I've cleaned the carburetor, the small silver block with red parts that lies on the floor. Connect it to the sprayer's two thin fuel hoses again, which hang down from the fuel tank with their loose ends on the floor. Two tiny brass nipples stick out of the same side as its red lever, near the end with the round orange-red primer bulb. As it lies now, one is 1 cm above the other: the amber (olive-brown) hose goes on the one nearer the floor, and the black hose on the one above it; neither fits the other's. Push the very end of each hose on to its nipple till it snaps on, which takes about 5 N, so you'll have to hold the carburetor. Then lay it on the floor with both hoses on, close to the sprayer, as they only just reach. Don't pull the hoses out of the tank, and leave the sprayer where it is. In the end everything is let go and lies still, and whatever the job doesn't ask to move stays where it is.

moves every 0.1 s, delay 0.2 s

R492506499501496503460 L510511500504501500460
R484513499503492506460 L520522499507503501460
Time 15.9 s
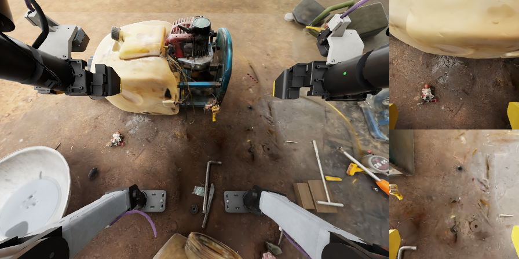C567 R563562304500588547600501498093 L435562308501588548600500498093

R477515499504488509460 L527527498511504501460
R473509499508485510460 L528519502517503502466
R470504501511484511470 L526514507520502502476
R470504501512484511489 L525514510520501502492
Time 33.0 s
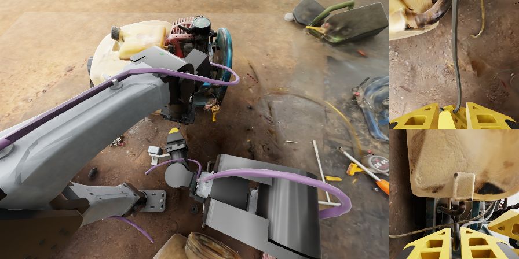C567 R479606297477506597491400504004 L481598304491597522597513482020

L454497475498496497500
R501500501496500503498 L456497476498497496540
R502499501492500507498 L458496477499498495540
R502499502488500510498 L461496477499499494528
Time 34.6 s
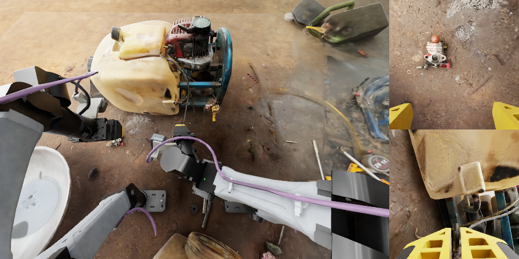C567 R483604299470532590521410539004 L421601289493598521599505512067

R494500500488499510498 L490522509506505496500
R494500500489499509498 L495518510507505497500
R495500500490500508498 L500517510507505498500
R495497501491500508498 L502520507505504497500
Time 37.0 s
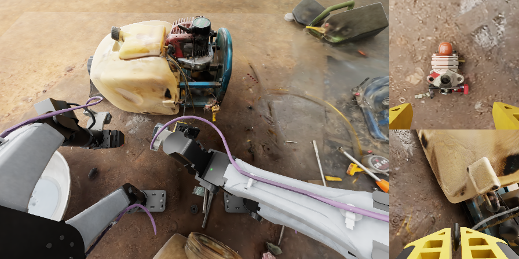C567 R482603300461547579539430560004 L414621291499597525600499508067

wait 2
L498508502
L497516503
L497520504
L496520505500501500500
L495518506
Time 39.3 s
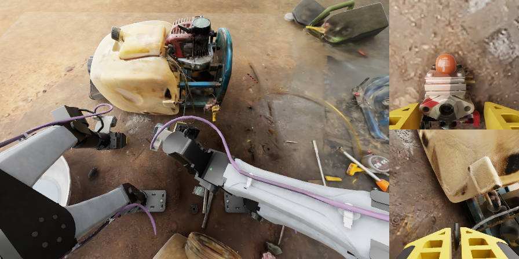C567 R482604300462548579538430561004 L413632293498596526600500507051

L501502500499500499492
L501502499
L500502499
L500502499
L501502499
L501502500
L501502500
L500502499
L500502499
L500502499
L501502500
L501502500
L501502500
R501499501494500505498 L502487499504504498490
R502498502489499509498 L503472498509508497490
R501498501489499509498 L504472499509508497490
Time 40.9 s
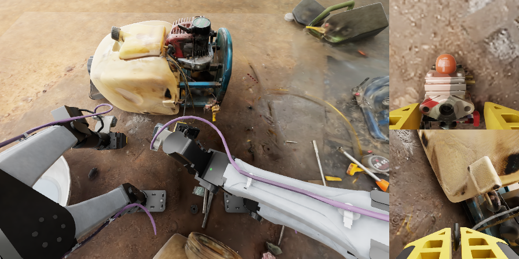C567 R482604300462548579539430560004 L413632293498596526600500507051

R501497498485498511498 L507460502513511498490
R499495495482497514498 L511453506516513498490
R500493496479498517498 L518450510519515498490
R500494494478498518498 L525450513521516498490
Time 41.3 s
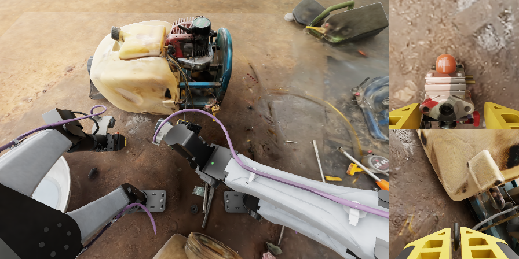C567 R483604302460553575543439566004 L414628291504595532600496501051

R500496492477497518498 L535457516522517497490
R499496491476496518498 L542463518521517496490
R498496490482496514498 L536473515517513497490
R497495489482496514498 L539479513516512496490
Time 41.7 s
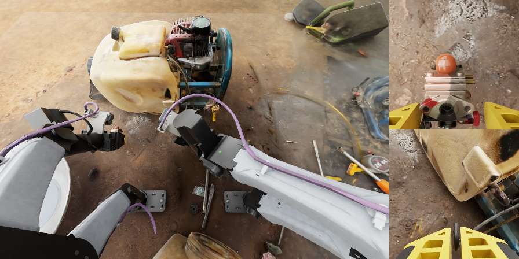C567 R484603304454558567552456573004 L419619294509589544599495490051

R497495488481495515498 L539480515517511496490
R499494491484496513498 L533479516516509497490
R498493491483497514498 L534475520519509497490
R496493489482496515498 L535474522521509497490
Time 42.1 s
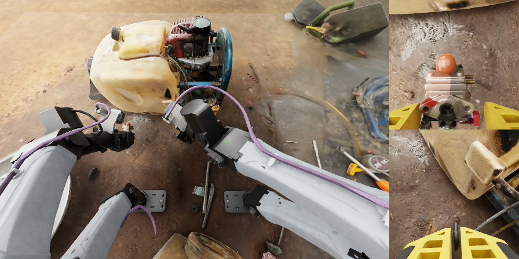C567 R485602304446563556556477579004 L432615297520583552596492474051

R497493490484496513498 L531475520519508498490
R498494490483496514498 L533473521520509497490
R497495489481496515498 L534470524522509496490
R497497490483496513498 L530472521520508497490
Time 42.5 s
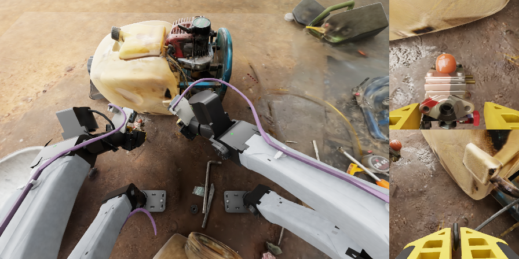C567 R485601305439563549558493581004 L443614300528577558593493464051

R497497490481496513498 L533470521521508496490
R496498490479495514498 L535467524523509496490
R497500490481496512498 L531469521522508496490
R497499489481496512498 L530467521522507496490
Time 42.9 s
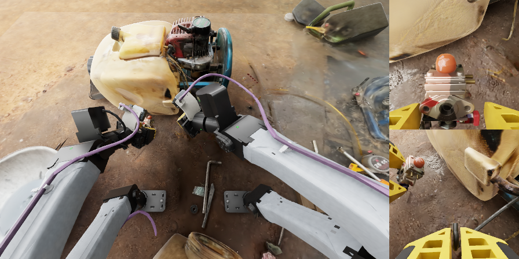C567 R486599305433561542558507581004 L452613303534571561590494457051

R497499487481495513498 L528466521522506496490
R498498489482496512498 L528466520522505497490
R498498489481496512498 L523467517520503498490
R497497489482495512498 L518469515518501498490
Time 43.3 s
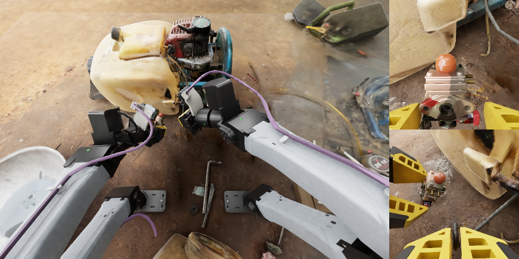C567 R486599306426559533556526579004 L464611306545562564584496446051

R497497489482495512498 L515470513517500498490
R497498488484496510498 L512471512516499498490
R497499487487496508498 L509471510515498498490
R497499488490496506498 L507471509514498499490
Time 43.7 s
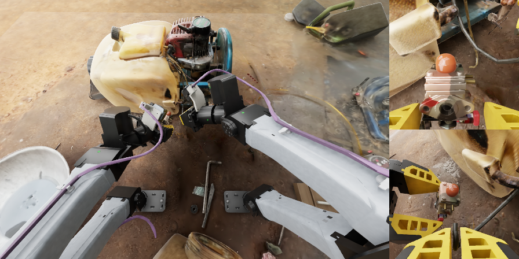C567 R486598306422556527553539575004 L470610307548558565581498442051

R498499489492496504498 L507471507514498499490
R499500490493496503498 L507472506513498499490
R499500491494497503498 L507473506512497498490
R499501492495497502498 L504473507512497498490
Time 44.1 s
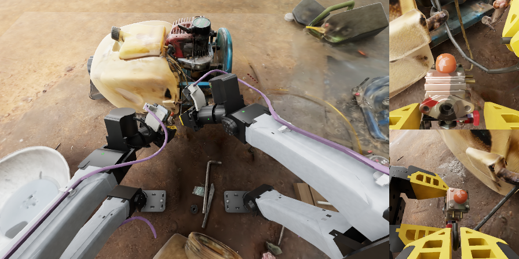C567 R486598305419554523551545573004 L474610306549557566581499441051

R499502494496498501498 L502474508512497498490
R500502496497499501498 L500474509512497498490
R500501498 L500474509512498498490
L501474509512498498490
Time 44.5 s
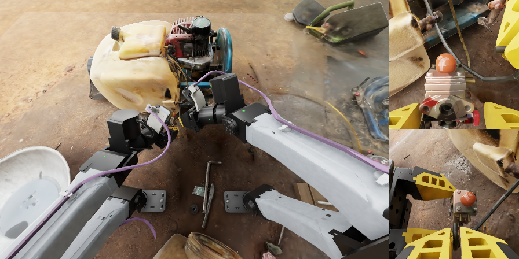C567 R485598304417553518548550572004 L475609305548557566581500441051

L501474509512498498490
L501476509511499498490
L501483507508499498490
L500490505504499499490
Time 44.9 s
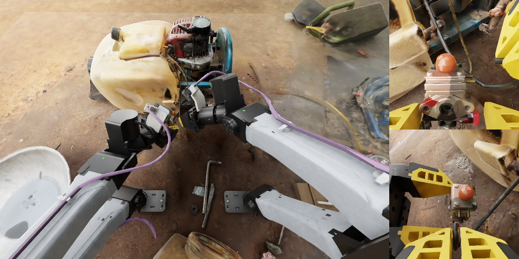C567 R485598303417553518547551572004 L475606306548553570582502442051

L500494503
L500497502
L501497501
L501497501
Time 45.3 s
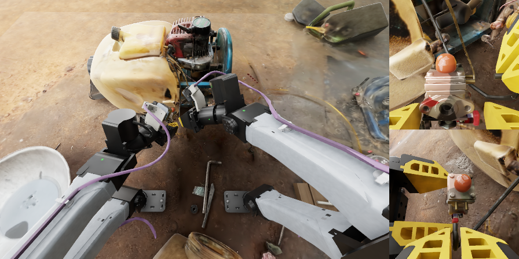C567 R485598303417553518547551572004 L475604308547550573582504443051

L501497501
L500497501
L500497501
L500497501
L500498501
L500497501
L500498501
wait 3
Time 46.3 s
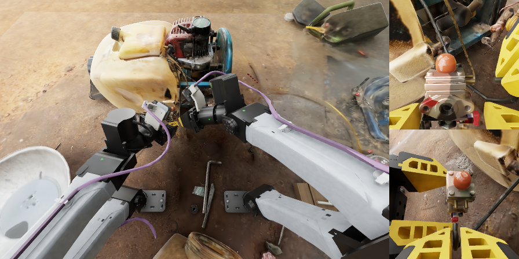C567 R485598303417553518547551572004 L475603308548549573582505443051

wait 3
R498499503
R496499504
R494498506
R493498507
R492498508
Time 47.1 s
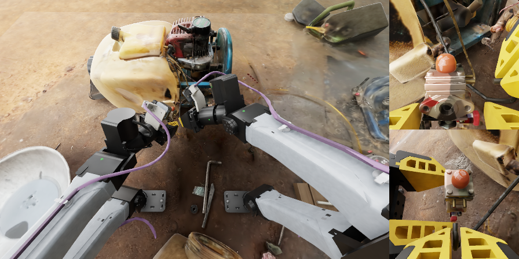C567 R485598303417553518548551572004 L475602308548549573582505443051

R492497507
R493495507
R494493507
R494492506
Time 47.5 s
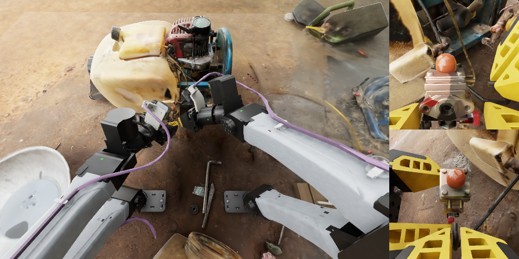C567 R485599304418554518549551571004 L475602308548549573582505443051

R494492506
R494493506
R495494505
R498497503
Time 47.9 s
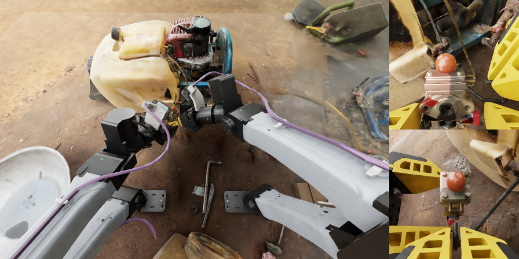C567 R485599304417553518549551571004 L475602308548549573582505443051

R499499501
hold
hold
hold
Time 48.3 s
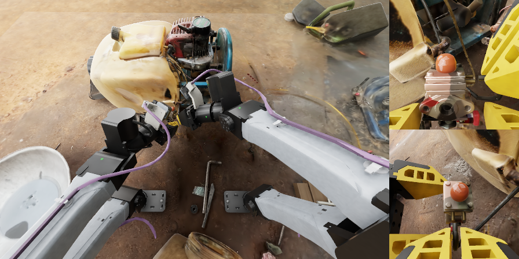C567 R483598305417553518548551571004 L475603308548549573582505443051

R499499500 L501501498
R498499500 L502501498
R497499500 L502500498
R497499501 L503500498
R498499501 L503500498
R498498502 L502500498
R499497502 L502500498
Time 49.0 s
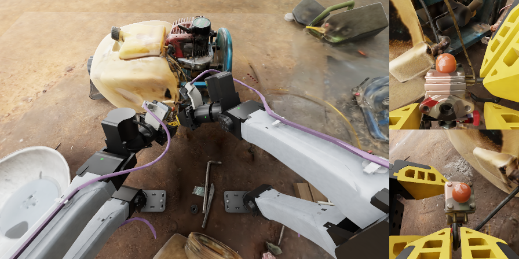C567 R483598305417553518548551571004 L475603308547549573582504443051

R499497502 L503500498
R499497501 L503500498
R499497501 L502500498
R499497501 L502500498
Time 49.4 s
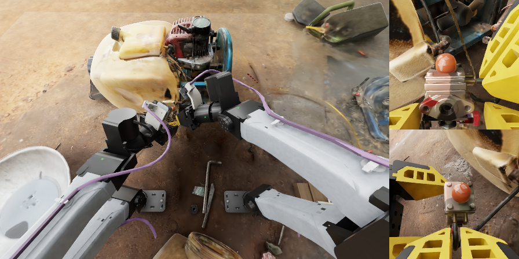C567 R483598305417553518549551571004 L475603308547550573583505444051

R499497501 L502500498
R499497501 L502500498
R499498501 L502500498
L502501498
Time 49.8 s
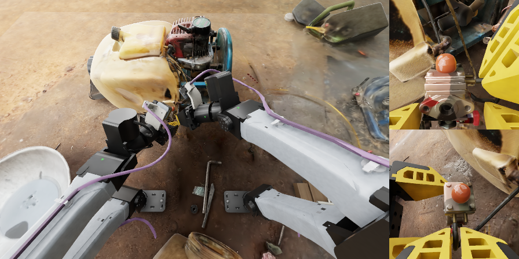C567 R483598305417553518549551571004 L475603308546549574583505445051

L502501498
L502501498
R499498500 L503502497
R498498501 L504502497
R497497501 L504502496
R497497502 L504502496
R497498502 L504503496
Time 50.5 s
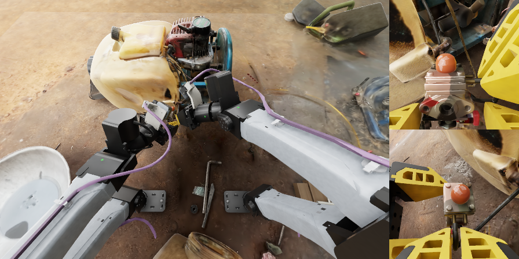C567 R483597306417553518549551571004 L475602308546549574583505445051

R498499500 L502504497
L503504497
L503504497
L503505497
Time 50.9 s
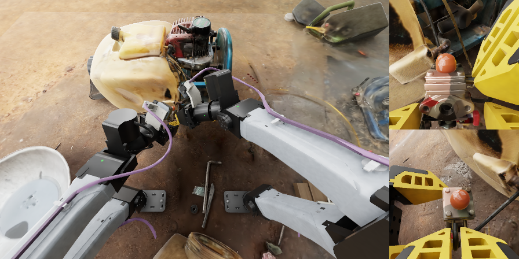C567 R482597306417553519549550571004 L476602308546548574583506445051

L503504497
L502504497
L502504497
L502504497
L502504497
R499498500 L502503498
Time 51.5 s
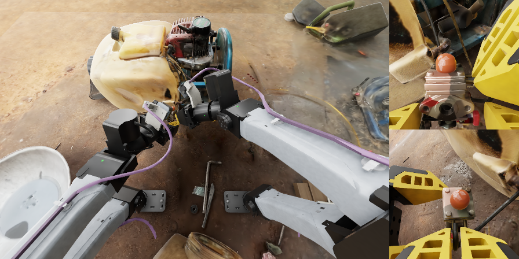C567 R482597306418553519549550571004 L476602308546549574583506445051

R499498500 L502502498
R499498500 L502502498
R499497500 L502502498
R499497500 L502502498
R499497500 L502502498
R499497500 L502501498
R499497501 L502501499
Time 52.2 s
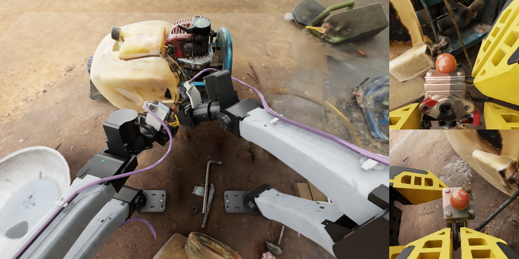C567 R482598306418554518549551571004 L476602308546549574583505445051

R499497501 L502501499
R499497501 L502501499
R499497501 L502501499
R499497501 L502501499
R499497501 L502501499
R499497501 L502501499
R499497501 L502501499
R499497501 L502501499
R500498500 L501501500
R501498499 L499501500
R502499498 L498500501
R503500497 L497500502
R503500497 L497500502
R504500497 L497500502
R504500498 L497500503
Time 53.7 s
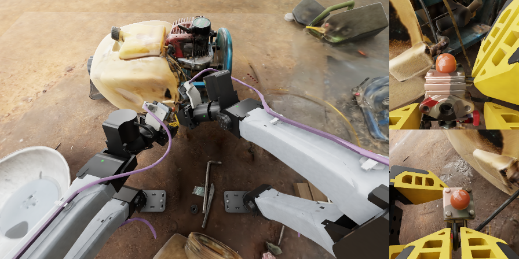C567 R482598306418554518549551571004 L476603307547549573583504444051

R504501498 L497501503
R504501498 L497501503
R504500498 L497501503
R504500498 L497500503
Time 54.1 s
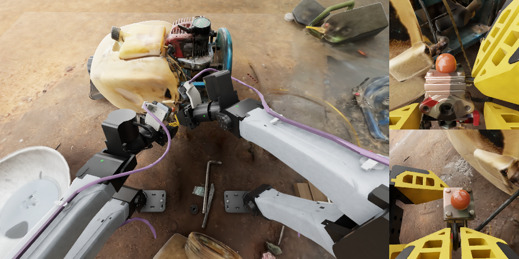C567 R482598306418554518549551571004 L476603307548549573583503444051

R503499498 L497499503
R502498499 L496498503
R501498499 L496498504
L495498504501497501490
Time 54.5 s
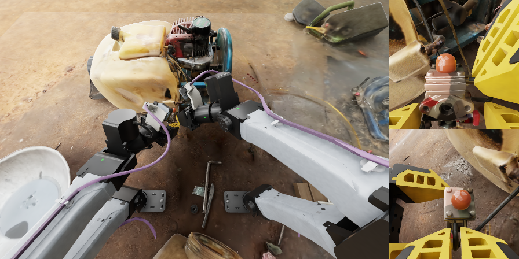C567 R483598305417553518549551571004 L476603307550549572581503442051

L495498504501497501490
L495498504
L496499503
L496499503
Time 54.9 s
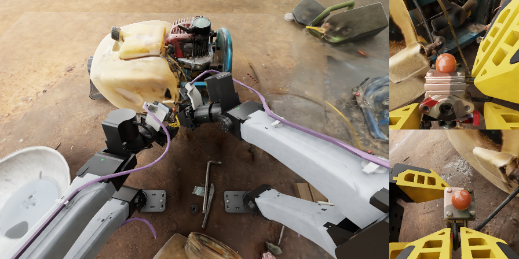C567 R483598305417553519549551571004 L476603307550549572581503441051

L496499503
R500500499500499499514 L496500503
R500501499500499499512 L496500503
R501501499500499499508 L496500502
R502507499497500498500 L496496503502498500490
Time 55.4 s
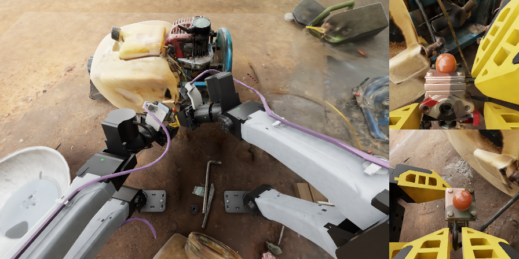C567 R483598305417553519548551571006 L476603307550549572581504441051

R503510499496501497500 L497494504503498500490
R502510498496501497500 L498494504503498500490
R515503495496501497500 L498494504503498500490
R529496493496501497500 L499494503503499500490
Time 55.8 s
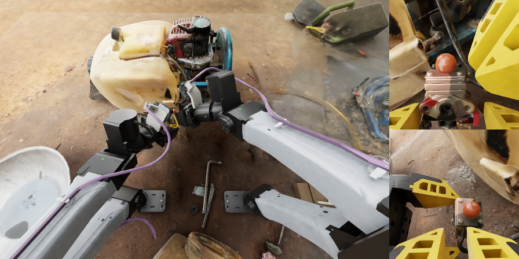C567 R482595305415550519546549574015 L476604307549551571581503441051

R531492491497501497500 L499494503
R536492490499501499500 L500494502
R538497487501500500500 L500494502
R535503488 L501494502
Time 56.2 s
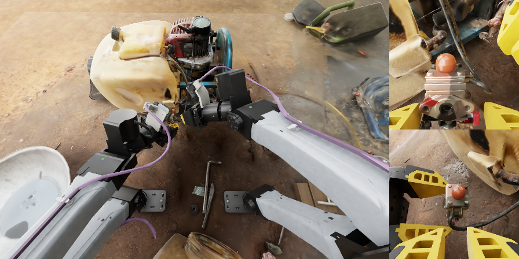C567 R489594305417552521548549573015 L475605307548551571582503442051

R537512484499500499500 L500497501498494499490
R537518481498499499500 L499501500494489498490
R534519483498499500500 L498503499492488498490
R535517482499499500500 L497507497489485498490
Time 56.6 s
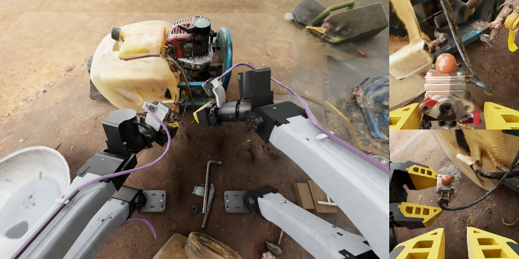C567 R501591305417550526550545574015 L475604308547550573583504444051

R536516481500499501500 L495511496486482498490
R532515482 L495512495486483498490
R517512482498497501500 L492515495484481498490
R503510483496496502500 L491518495481478498490
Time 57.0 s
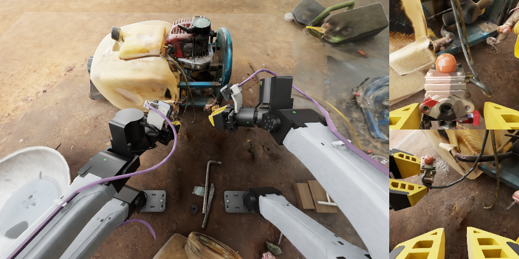C567 R514594304419549531553542574015 L476603307539553575589499454051

R498509485495496502500 L491521493479476499490
R498509487494498502500 L491523492478475499490
R499509488494499502500 L488524491478474499490
R499509488493499502500 L487525490478473500490
